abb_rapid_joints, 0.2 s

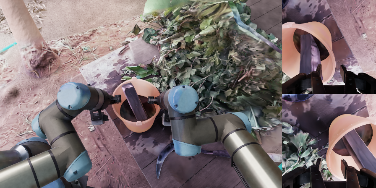R joints 105 -107 134 -142 -90 12, 380 -66 201, 41 11 -91, -8 99 9, 45. L joints 38 -120 141 -136 -79 -58, 361 143 198, 40 -19 -90, -11 96 -25, 45. Camera 12 14 949, 47 1 -88, 8 -100 3
T_ROB_R: MoveAbsJ [105.0,-106.9,133.5,-142.0,-90.4,12.4], vmax, fine, tool0;
T_ROB_R: g_MoveTo 45.1;
T_ROB_L: MoveAbsJ [38.0,-120.1,141.3,-135.6,-79.1,-58.2], vmax, fine, tool0;
T_ROB_L: g_MoveTo 44.6;

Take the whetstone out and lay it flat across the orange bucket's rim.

T_ROB_R: MoveAbsJ [97.4,-113.1,129.3,-131.6,-87.2,5.6], vmax, fine, tool0;
T_ROB_R: g_MoveTo 45.5;
T_ROB_L: MoveAbsJ [31.0,-121.0,133.5,-122.2,-74.8,-70.9], vmax, fine, tool0;
T_ROB_L: g_MoveTo 69.2;
